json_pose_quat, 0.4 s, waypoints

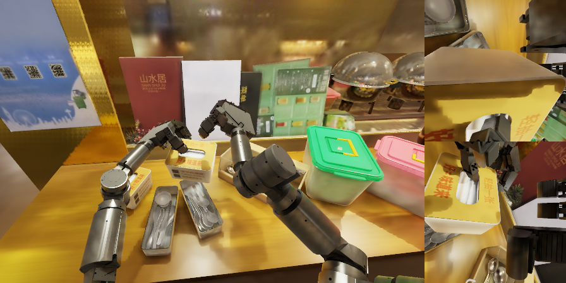R 592 6 377, 30 66 -69, -88 47 7, 70, tips -60 -53 145, -78 -132 144, -55 -153 142, -6 -90 64. L 618 107 278, -8 -69 -72, 97 11 -21, 44, tips -56 83 127, -66 138 125, -38 152 127, -11 105 32. Base. Camera 53 -1 707, 81 0 -58, 1 -100 0
{"right": {"position": [0.592, 0.006, 0.377], "rotation": [0.321, -0.462, 0.794, 0.230], "gripper": 0.070, "thumb": [-0.060, -0.053, 0.145], "index": [-0.078, -0.132, 0.144], "middle": [-0.055, -0.153, 0.142], "ring": [-0.006, -0.090, 0.064]}, "left": {"position": [0.618, 0.107, 0.278], "rotation": [0.203, 0.589, 0.717, -0.312], "gripper": 0.044, "thumb": [-0.056, 0.083, 0.127], "index": [-0.066, 0.138, 0.125], "middle": [-0.038, 0.152, 0.127], "ring": [-0.011, 0.105, 0.032]}, "base": [0.000, 0.000, 0.000]}

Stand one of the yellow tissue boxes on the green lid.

{"right": {"rotation": [0.320, -0.461, 0.795, 0.229], "gripper": 0.072, "thumb": [-0.059, -0.053, 0.145]}, "left": {"rotation": [0.203, 0.590, 0.717, -0.311], "gripper": 0.010, "index": [-0.065, 0.137, 0.125]}, "base": [0.001, -0.020, 0.009]}
